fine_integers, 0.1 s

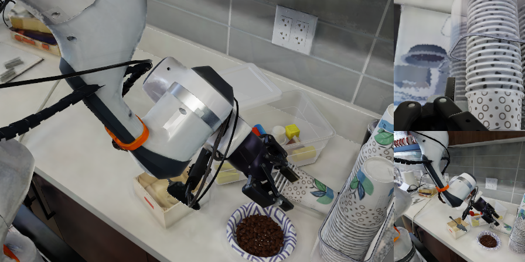R 433 -260 191, 24 -73 -64, 95 32 -2, 67. Camera -32 -404 797, 56 45 -70, 63 -78 0
43294,-25985,19143,13637,19174,-6620,6713

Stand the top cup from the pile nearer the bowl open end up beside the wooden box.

45613,-27867,23035,11527,16378,-7947,8040
